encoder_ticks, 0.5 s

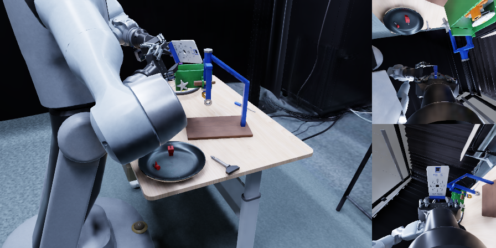R joints -35 23 -63 135 103 47 -19, 301 3 330, 72 68 14, 34 -17 -92, 67. L joints 139 12 -66 -127 140 39 -6, 300 24 329, 26 -97 -1, 93 25 29, 10. Camera -24 -905 628, 33 81 -49, 93 -38 -1
1653,2305,1331,3586,3220,2578,1831,67,3634,2186,1296,607,3642,2492,1976,10

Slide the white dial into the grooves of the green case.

1613,2277,1344,3588,3219,2579,1793,75,3633,2186,1296,606,3641,2492,1976,0
